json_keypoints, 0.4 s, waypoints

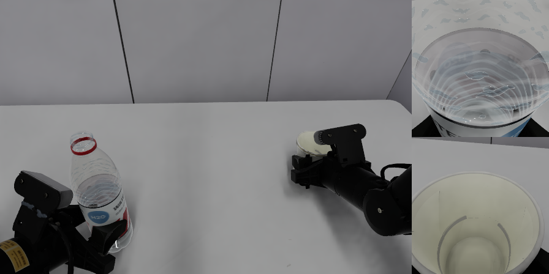R 432 -229 46, 88 16 -45, 17 -99 0, 57. L 279 145 66, 76 -43 -49, -50 -87 0, 56. Camera 25 -15 446, 77 0 -64, 0 -100 0
{"right": {"points": [326.5, -247.5, 99.9, 425.5, -191.2, 46.2, 438.7, -266.6, 46.0]}, "left": {"points": [188.1, 197.3, 124.6, 260.2, 112.2, 66.1, 298.1, 178.5, 66.3]}}

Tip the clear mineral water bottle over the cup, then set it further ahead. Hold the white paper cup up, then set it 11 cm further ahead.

{"right": {"points": [334.7, -245.9, 132.8, 434.0, -189.6, 80.2, 447.3, -263.3, 79.7]}, "left": {"points": [195.7, 193.4, 158.9, 269.0, 107.5, 103.9, 306.2, 171.9, 103.1]}}
